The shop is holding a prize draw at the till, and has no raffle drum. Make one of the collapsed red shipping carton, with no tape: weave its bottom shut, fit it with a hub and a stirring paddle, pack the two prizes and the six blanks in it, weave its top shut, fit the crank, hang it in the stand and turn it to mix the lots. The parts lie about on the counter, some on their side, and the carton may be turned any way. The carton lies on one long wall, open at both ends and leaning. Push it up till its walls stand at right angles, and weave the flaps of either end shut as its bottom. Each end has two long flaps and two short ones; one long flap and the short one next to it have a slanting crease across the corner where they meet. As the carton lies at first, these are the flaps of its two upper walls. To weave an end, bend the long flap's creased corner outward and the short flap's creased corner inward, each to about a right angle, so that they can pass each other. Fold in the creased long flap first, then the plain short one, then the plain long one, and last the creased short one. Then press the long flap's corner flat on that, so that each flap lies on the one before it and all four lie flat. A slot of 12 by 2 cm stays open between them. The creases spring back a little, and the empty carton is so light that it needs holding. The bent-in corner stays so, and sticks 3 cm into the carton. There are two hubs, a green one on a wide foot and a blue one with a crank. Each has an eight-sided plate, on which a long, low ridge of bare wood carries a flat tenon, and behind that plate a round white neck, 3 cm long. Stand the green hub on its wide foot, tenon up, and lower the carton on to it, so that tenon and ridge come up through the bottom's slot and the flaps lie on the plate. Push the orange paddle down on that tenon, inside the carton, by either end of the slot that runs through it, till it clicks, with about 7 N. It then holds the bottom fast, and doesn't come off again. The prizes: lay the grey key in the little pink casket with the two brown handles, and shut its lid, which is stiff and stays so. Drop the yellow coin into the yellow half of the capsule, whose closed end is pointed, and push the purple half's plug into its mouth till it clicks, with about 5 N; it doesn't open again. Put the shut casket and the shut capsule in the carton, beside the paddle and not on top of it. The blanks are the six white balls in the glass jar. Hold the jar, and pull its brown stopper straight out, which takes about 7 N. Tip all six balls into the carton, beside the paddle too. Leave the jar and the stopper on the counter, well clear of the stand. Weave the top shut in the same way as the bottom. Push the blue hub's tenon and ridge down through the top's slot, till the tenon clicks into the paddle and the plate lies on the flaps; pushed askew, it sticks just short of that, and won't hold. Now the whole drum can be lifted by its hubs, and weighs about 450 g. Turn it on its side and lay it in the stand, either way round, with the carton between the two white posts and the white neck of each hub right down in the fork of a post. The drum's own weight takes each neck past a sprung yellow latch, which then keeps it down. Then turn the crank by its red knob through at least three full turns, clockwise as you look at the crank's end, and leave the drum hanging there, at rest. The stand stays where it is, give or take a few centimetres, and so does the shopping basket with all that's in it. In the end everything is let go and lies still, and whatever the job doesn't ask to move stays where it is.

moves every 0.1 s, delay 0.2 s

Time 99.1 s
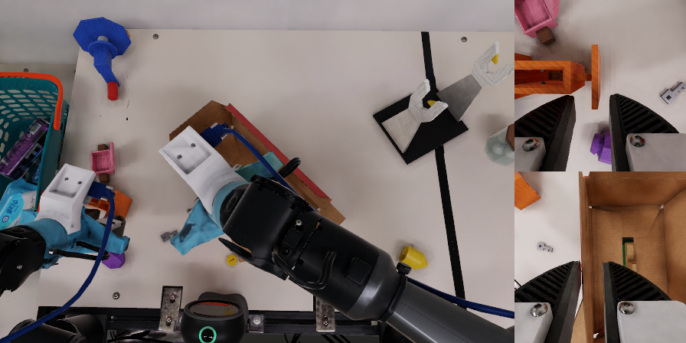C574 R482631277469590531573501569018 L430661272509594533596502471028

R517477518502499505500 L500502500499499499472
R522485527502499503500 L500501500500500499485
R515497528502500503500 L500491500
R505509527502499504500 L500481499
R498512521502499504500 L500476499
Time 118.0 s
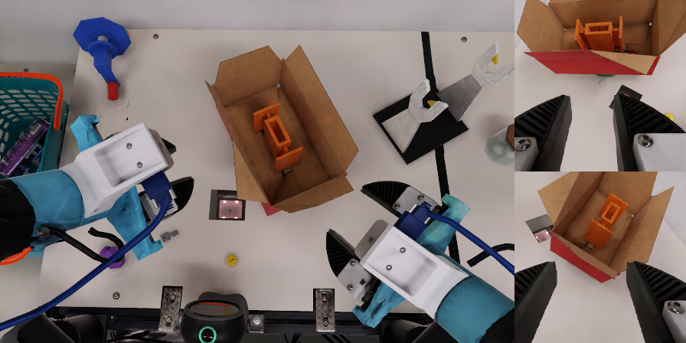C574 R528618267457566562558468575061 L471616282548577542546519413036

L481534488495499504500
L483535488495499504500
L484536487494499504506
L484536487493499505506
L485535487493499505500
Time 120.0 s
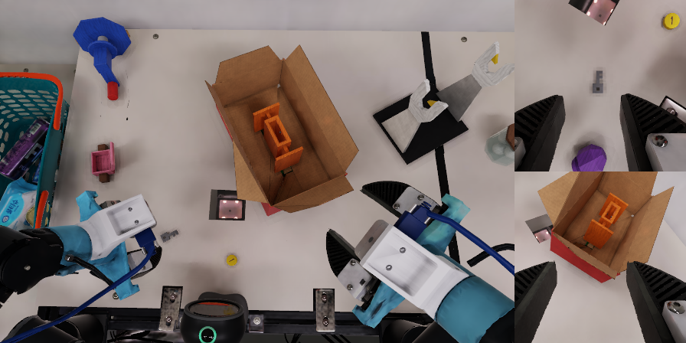C574 R528618267457566562558468575061 L451657264531593519547502412048

L499505498
L500503499
L500503498
L499503498
L499503498
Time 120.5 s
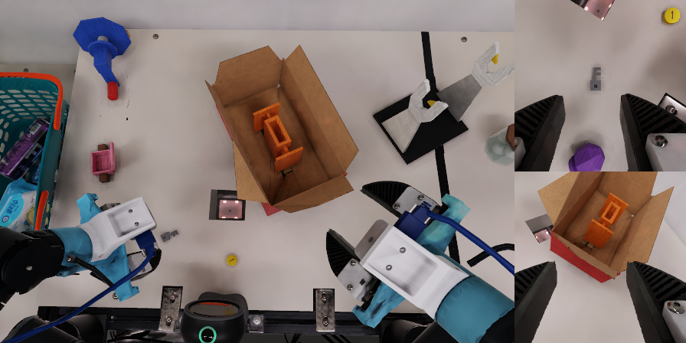C574 R528618267457566562558468575061 L450658264531593518547502412048

L500503498
L500502499
hold
hold
hold
hold
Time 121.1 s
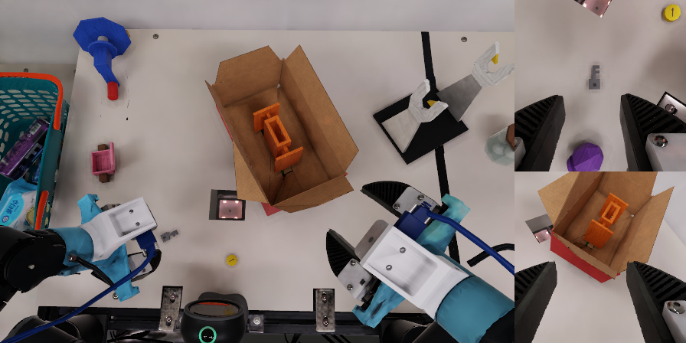C574 R528618267457566562558468575061 L450659263531594517547501412048

L503514503500500500490
L506528506500500500490
L506528507501500500494
L507525507501500500495
L509523507
L509520506
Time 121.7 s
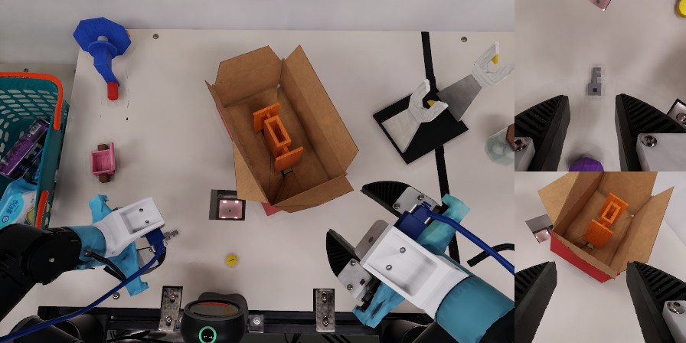C574 R528618267457566562558468575061 L451667264530594516548500412038

L508517505
L505511503
L503506501
L502504500
L501504499
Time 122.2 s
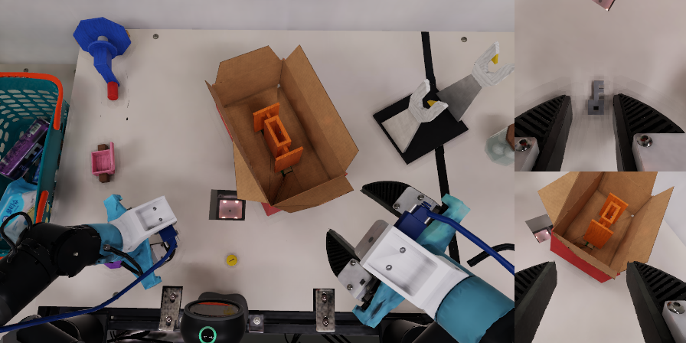C574 R528618267457566562558468575061 L454674267530594517549500413035

L501504499
L501504499
L500504499
L500504498
L499504498500501501466
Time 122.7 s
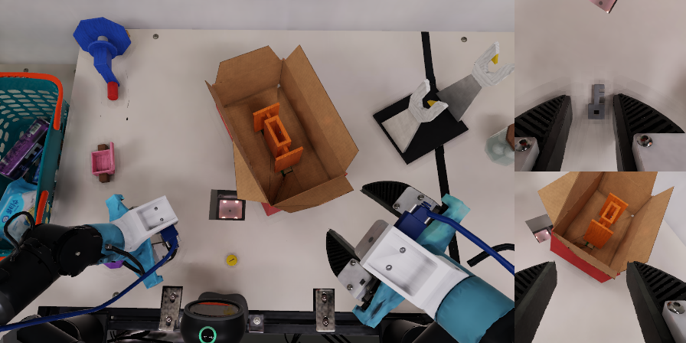C574 R528618267457566562558468575061 L454675267531593518549501413035

L499504497500501501466
L498504498500501502480
L498504498500501502488
L498504498500502502488
L498504498499501501488
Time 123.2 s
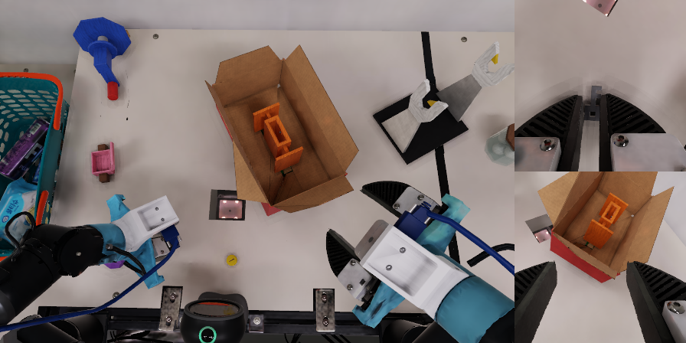C574 R528618267457566562558468575061 L455675267532593518549501413014

L498488497
L497473497
L498474498
L499481500
L499491501
L500493501
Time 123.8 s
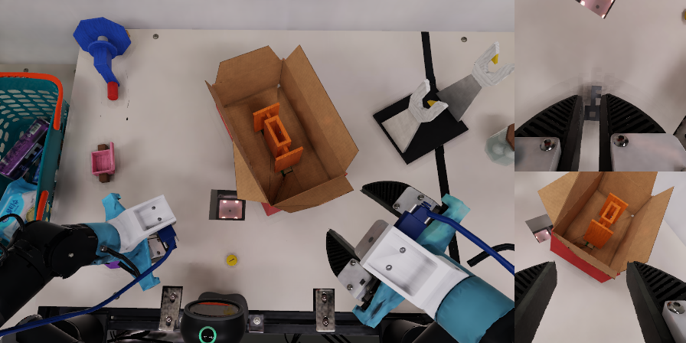C574 R528618267457566562558468575061 L454670266531594517548500412014

L500493501
L500493501
L500495501
L500497501
hold
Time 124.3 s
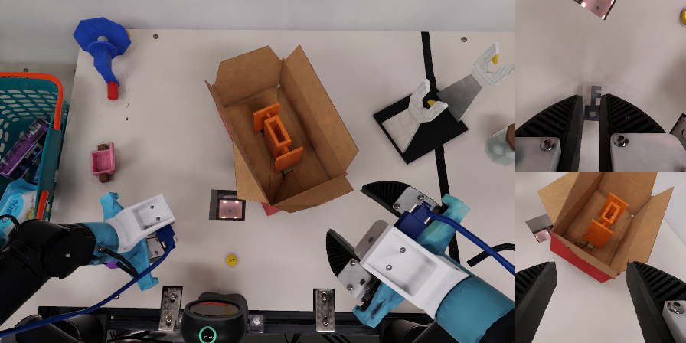C574 R528618267457566562558468575061 L454669266530594517548500412014

hold
hold
hold
L490491510500492499490
L480482520500484497490
L473478527499479496490
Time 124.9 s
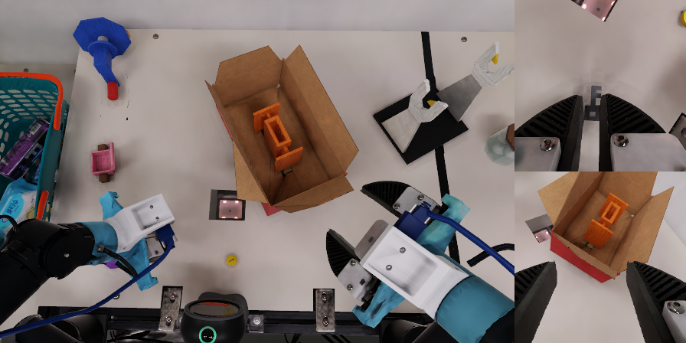C574 R528618267457566562558468575061 L454668266530594517548500412014

L471479528499478496490
L481486518498484497490
L481489518498483496490
L479489520498481495490
L473490526498477494490
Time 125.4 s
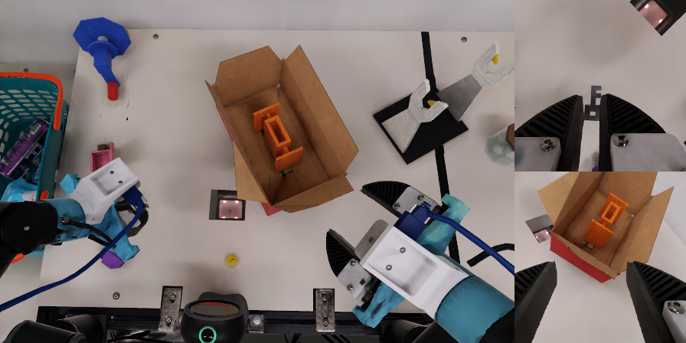C574 R528618267457566562558468575061 L444660277528593525569499427014

L472492528497476494490
L472495528497476494490
L473498528497476494490
L474501527498477494490
L478503525498479494490
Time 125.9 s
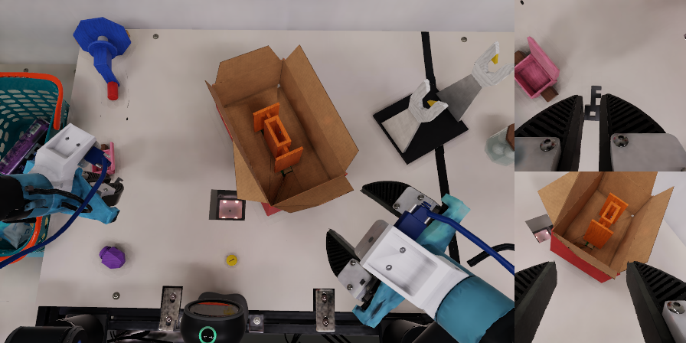C574 R528618267457566562558468575061 L432656287525592532587493452014

L481503523500482495490
L488503516501488497490
L490503514501490497490
L491504514500491498490
L491504514500491498490
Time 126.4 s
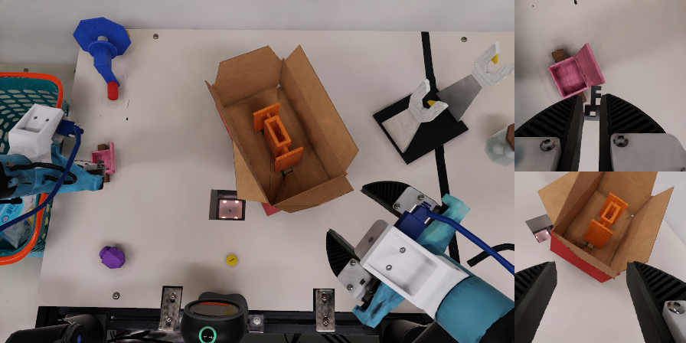C574 R528618267457566562558468575061 L424657295521591535596488474014

L491503513501492498490
L491503512501493498490
L491503512501493498490
L492503512501493498490
L493503511501493498490
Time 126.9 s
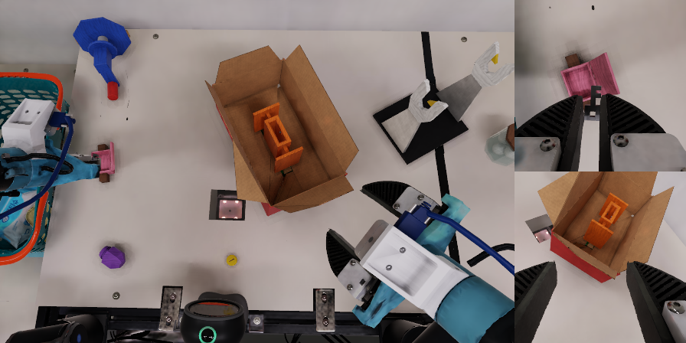C574 R528618267457566562558468575061 L421658298520591536597486482014

L495502509501495499490
L497501507501496499490
L498501506501497499490
L498502505
L498502505
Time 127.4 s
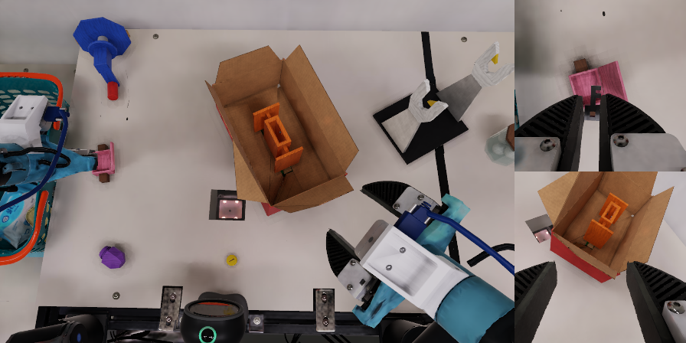C574 R528618267457566562558468575061 L419658300519591536598484488013

L499502505
L499501504
L500500503
hold
hold
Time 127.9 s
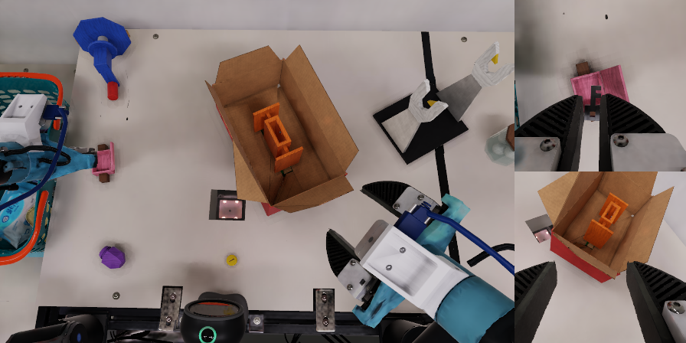C574 R528618267457566562558468575061 L419659301519591537598484489013

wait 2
L499511501500499501490
L497521503500497501490
L498527501
L499528498
L501519497
